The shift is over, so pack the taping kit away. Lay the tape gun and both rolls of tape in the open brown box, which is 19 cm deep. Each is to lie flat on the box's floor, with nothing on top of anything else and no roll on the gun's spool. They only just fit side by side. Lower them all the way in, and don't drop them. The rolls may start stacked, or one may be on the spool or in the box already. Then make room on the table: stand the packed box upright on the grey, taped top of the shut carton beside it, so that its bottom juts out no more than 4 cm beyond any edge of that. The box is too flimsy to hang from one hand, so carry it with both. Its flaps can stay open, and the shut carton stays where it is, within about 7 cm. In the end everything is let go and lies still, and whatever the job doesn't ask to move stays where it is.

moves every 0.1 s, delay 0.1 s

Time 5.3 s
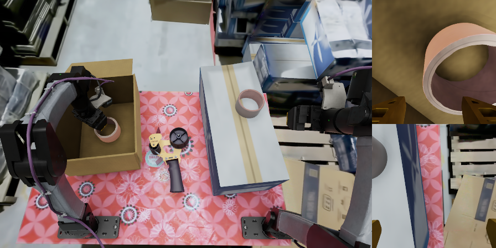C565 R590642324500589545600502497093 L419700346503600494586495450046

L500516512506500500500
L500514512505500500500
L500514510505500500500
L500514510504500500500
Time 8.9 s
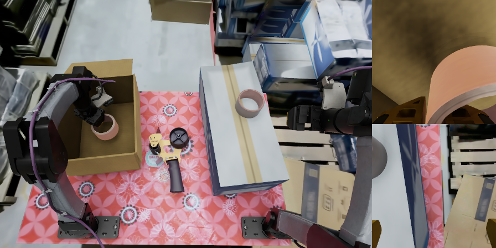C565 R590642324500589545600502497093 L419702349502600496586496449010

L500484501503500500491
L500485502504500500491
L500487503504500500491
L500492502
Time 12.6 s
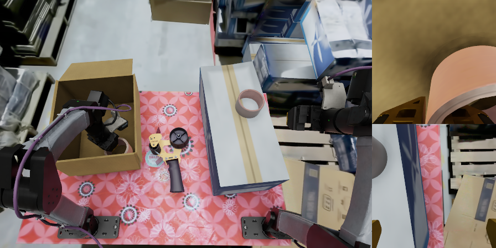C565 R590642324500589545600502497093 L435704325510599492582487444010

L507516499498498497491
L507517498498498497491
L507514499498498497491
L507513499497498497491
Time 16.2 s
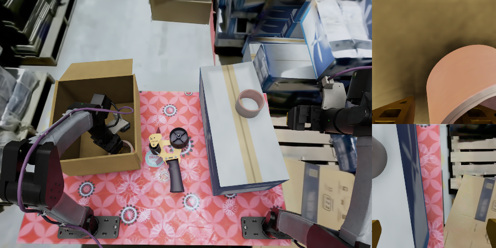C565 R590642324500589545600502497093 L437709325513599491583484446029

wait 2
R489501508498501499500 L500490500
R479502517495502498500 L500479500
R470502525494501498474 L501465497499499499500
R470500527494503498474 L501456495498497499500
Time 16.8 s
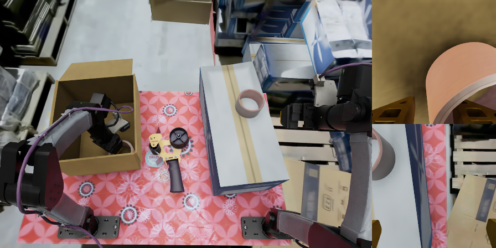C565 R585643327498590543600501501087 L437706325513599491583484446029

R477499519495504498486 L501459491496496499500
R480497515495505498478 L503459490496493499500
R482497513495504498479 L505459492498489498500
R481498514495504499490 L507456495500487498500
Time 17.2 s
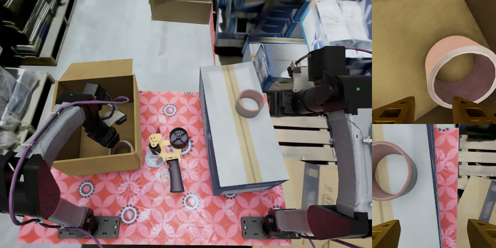C565 R575643336498592540600501502052 L437693325513599494584485448029

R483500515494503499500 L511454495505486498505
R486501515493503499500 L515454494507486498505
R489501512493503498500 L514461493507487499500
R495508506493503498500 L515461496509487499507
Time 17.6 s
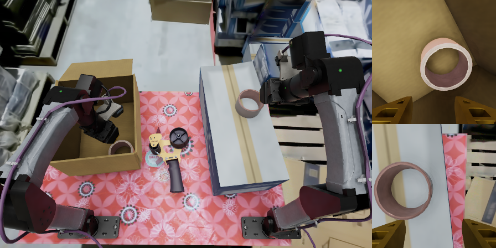C565 R568643343498593537600501503047 L440678325515599503589488456034

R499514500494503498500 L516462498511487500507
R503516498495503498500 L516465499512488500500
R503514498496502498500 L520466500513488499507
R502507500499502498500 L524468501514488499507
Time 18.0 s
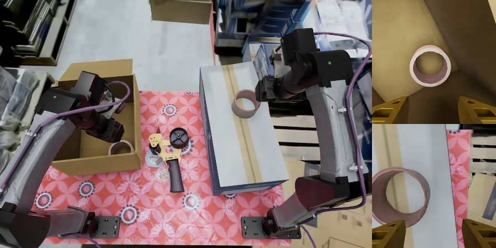C565 R566646344499595532600501502047 L447666323516597516592491462042

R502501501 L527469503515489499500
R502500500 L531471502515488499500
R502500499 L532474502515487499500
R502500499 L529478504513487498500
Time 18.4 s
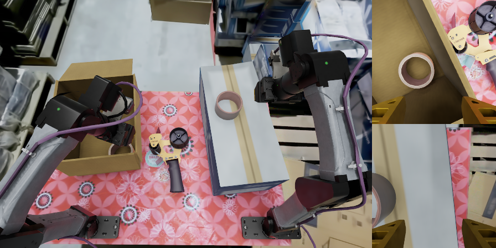C565 R567647345499595532600501501047 L457658319515595528593495465046

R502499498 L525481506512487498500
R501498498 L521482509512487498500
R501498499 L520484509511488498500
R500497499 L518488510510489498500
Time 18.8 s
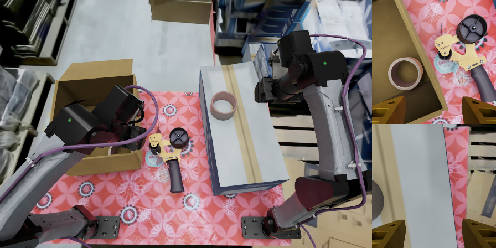C565 R567648345501595532600499500047 L466653316514592537595498470046

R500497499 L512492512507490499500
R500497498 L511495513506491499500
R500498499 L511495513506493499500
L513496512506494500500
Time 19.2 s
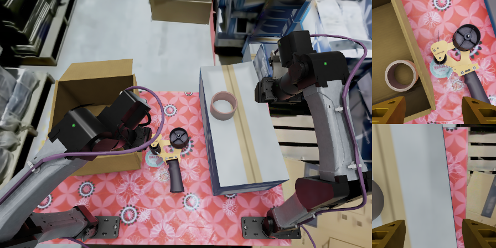C565 R567647345501595532600499500047 L469651316513590542597498475046

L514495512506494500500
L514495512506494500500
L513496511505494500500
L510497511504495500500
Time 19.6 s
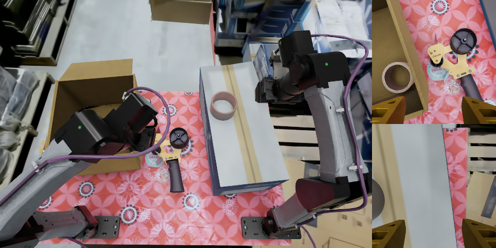C565 R567647345501595533600499500047 L472649316512589545597498477046

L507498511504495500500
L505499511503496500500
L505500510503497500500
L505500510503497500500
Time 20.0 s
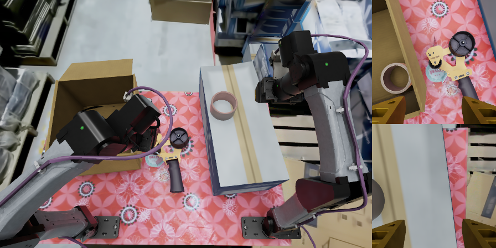C565 R567647345501595533600499500047 L473649316512588546598498479046

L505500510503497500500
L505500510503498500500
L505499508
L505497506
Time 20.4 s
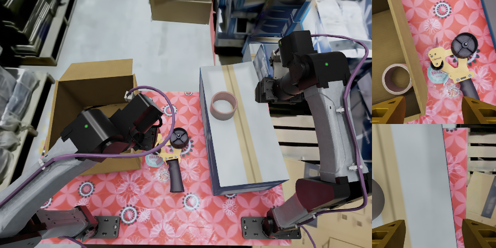C565 R567647345501595533600499500047 L472650317509588547598500481046

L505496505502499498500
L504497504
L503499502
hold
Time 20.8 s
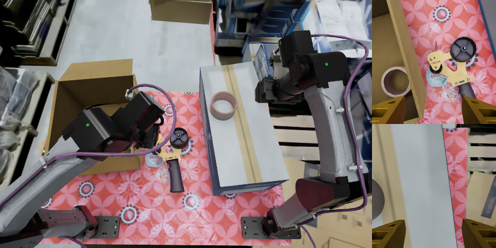C565 R567647345501595533600499500047 L473649318510587548598499482046

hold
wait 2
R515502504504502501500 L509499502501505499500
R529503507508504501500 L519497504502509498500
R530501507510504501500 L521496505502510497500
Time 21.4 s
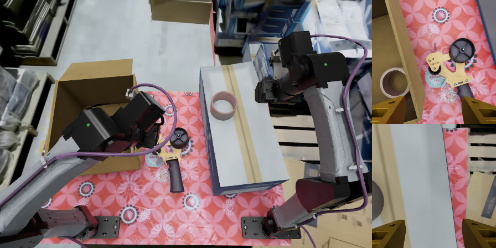C565 R568649345501595532600499499047 L475649319511586549598499481046

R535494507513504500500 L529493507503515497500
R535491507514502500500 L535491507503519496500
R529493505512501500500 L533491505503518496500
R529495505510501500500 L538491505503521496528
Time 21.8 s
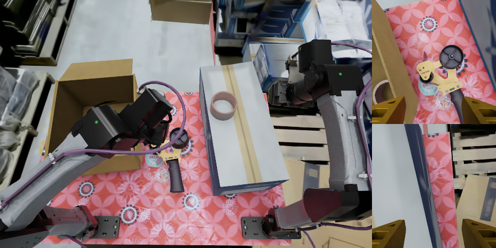C565 R581651346505592539600499491047 L482647322517584551596498471046

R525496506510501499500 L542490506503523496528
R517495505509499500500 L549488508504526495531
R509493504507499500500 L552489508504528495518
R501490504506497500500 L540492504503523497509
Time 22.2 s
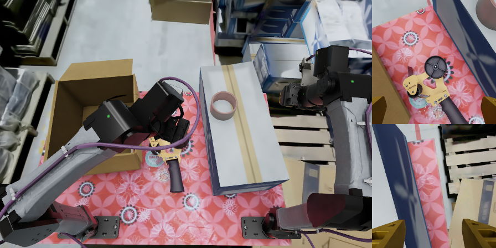C565 R589652346507590543599498487047 L493644325528582550589497455086

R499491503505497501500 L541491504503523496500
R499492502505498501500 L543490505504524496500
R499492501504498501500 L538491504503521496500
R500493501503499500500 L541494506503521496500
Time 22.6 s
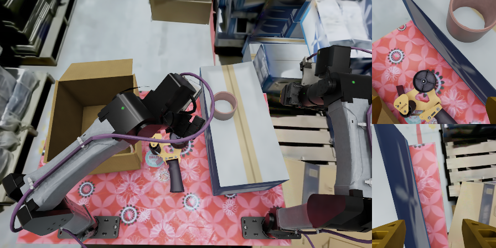C565 R589651347507589545599499488047 L504642329538579547580498440091

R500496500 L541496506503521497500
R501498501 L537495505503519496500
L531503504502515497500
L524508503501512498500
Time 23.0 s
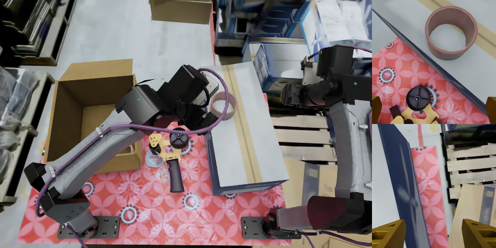C565 R589650347506588547599499489047 L514642333545578544571499429091

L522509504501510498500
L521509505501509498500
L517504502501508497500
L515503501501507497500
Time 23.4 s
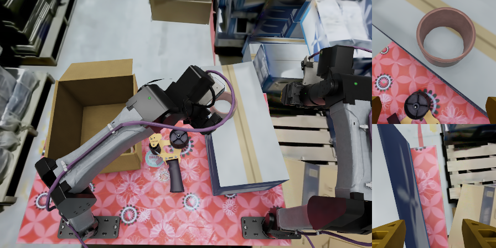C565 R589650347506588547599499489047 L518646335546578542568500426091

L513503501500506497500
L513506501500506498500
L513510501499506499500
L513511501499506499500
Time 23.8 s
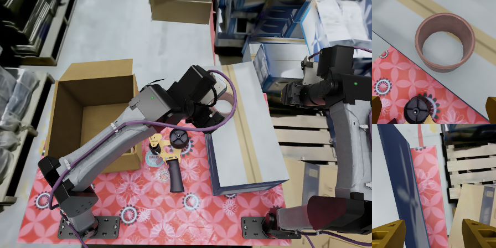C565 R589650347506588547599499489047 L520646336547577543567500426091

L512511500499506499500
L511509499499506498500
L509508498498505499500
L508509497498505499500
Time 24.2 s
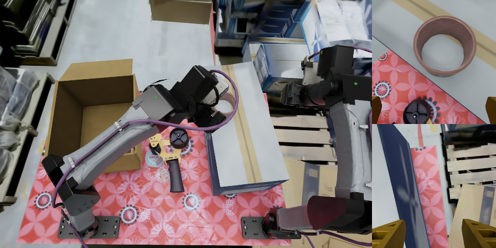C565 R589650347506588547599499489047 L521647337548576544567501426091

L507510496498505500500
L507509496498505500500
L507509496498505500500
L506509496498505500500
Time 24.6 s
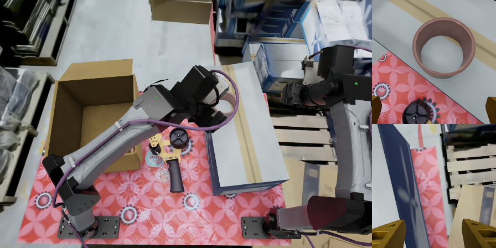C565 R589650347506588547599499489047 L522647337549576543566500425091

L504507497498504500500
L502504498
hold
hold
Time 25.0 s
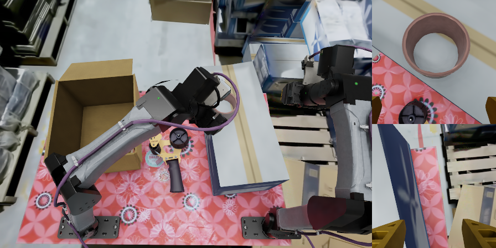C565 R589650347506588547599499489047 L523650336550577540563499422091

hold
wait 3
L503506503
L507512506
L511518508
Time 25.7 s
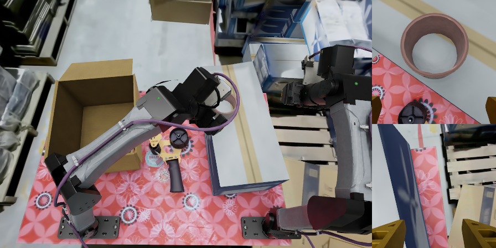C565 R589650347506588547599499489047 L524650336551577539563499422091

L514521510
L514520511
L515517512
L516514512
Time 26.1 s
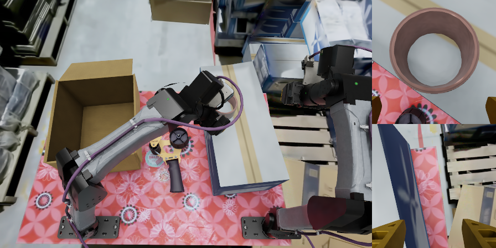C565 R589650347506588547599499489047 L527657339550578539563499422091

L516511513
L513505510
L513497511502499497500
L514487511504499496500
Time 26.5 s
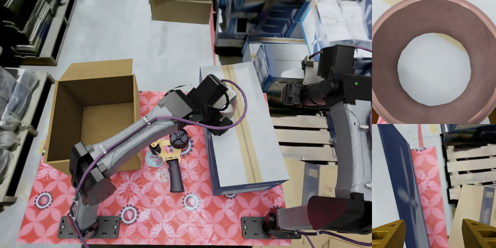C565 R589650347506588547599499489047 L530665341548580537563499422091

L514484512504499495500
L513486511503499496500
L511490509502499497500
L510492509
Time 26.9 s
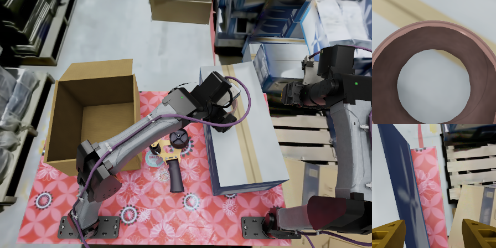C565 R589650347506588547599499489047 L534664344550577539563499422091

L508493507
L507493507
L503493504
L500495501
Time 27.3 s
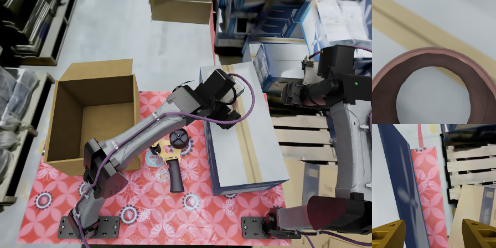C565 R589650347506588547599499489047 L537663347552575540563499422091

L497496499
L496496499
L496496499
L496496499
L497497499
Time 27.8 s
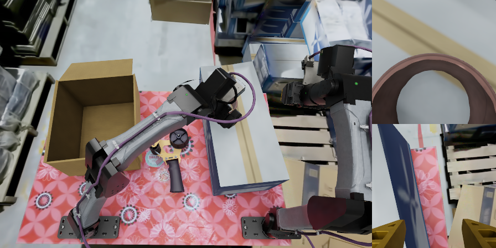C565 R589650347506588547599499489047 L538662347552575540563499422091

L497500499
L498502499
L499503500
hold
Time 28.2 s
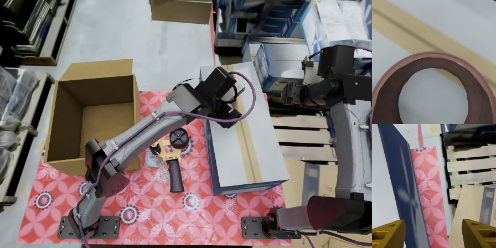C565 R589650347506588547599499489047 L537662347551576540563499422091

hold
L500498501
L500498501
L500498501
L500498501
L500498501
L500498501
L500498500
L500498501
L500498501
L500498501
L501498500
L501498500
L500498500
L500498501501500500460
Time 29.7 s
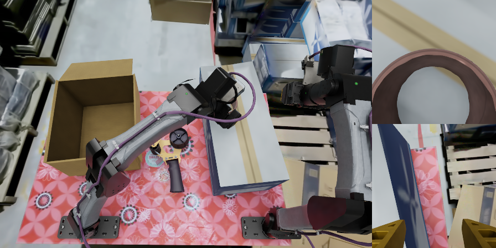C565 R589650347506588547599499489047 L537663347551577539563498422091

L500498500501500500460
L501498500501500500460
L500498500500500500460
L501498500500500500460
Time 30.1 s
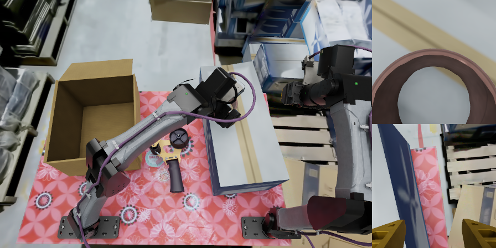C565 R589650347506588547599499489047 L537663347551577539563498422085

L501498500
L498493498
L495490496
L488487491
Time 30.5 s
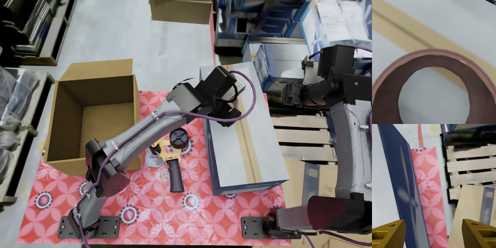C565 R589650347506588547599499489047 L537660347552575540563498422085

L483485486
L483490487
L485489488
L488487491
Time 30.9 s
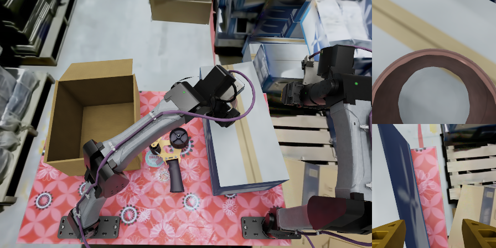C565 R589650347506588547599499489047 L536659346551577540563498422085

L490489492
L491492492
L491492493
L492491494
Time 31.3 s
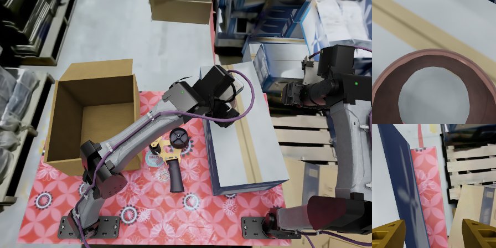C565 R589650347506588547599499489047 L535658345551577539563498422085

L495493496
L498498498
L500503500
L501505500
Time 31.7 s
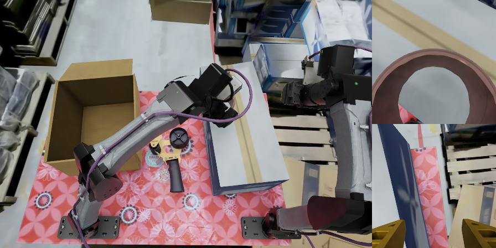C565 R589650347506588547599499489047 L533655343551576540563498422085

L501504500
L501504501
L501504501
L501504501
L501504501
L501503501
L501502501
L501502501
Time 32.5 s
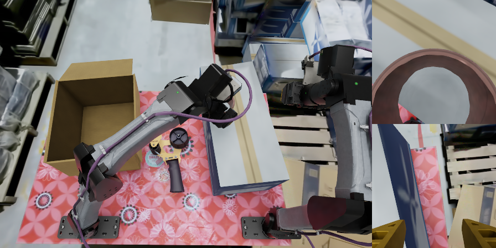C565 R589650347506588547599499489047 L533655343551576540563498422085

L501502501
L501502501
L501502501
L501502501
L501502501
L501502501
L487499501500502498490
L473495500500504497490
L461489498501505496490
L457469502504505492490
L455467501505506492490
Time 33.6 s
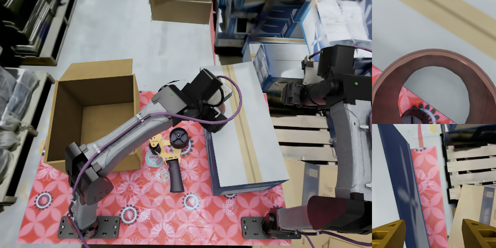C565 R589650347506588547599499489047 L524662342547581535563497422085

L460471499504507493490
L462477496503508494490
L462481495502507495490
L474483495502507496490
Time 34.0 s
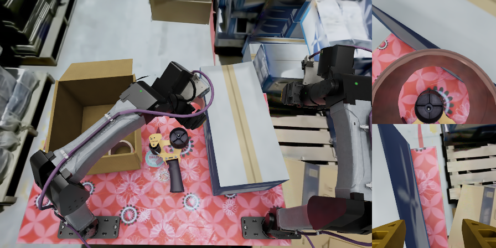C565 R589650347506588547599499489047 L508658342549580534562495422085

L473482495502507495490
L469484492501507496490
L458486490500506496490
L468484491500506496490
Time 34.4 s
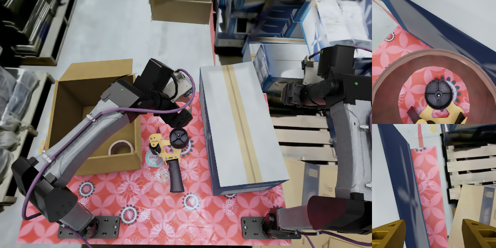C565 R589650347506588547599499489047 L498658343550580533561494421085

L468485489500506496490
L467487487499508496490
L459491486498507497490
L468489487499506497490
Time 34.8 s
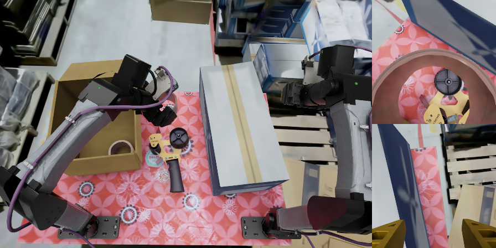C565 R589650347506588547599499489047 L487656343552579532560493420085

L469489486499507496490
L468489485499508496490
L460491486498508495490
L470491486498507496490
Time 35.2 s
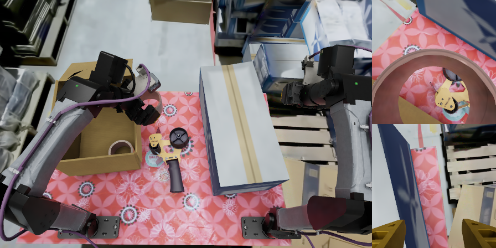C565 R589650347506588547599499489047 L475655344553579531560492420085

L472492484499508495490
L471493485499508495490
L463493486499507494490
L473491487500506495490
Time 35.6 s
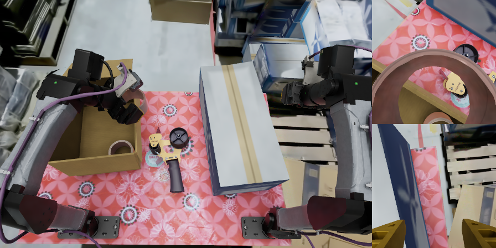C565 R589650347506588547599499489047 L462655344554579530559490420085

L477495490501507494490
L478499494502506494490
L472503499502505493490
L475517501500503494490
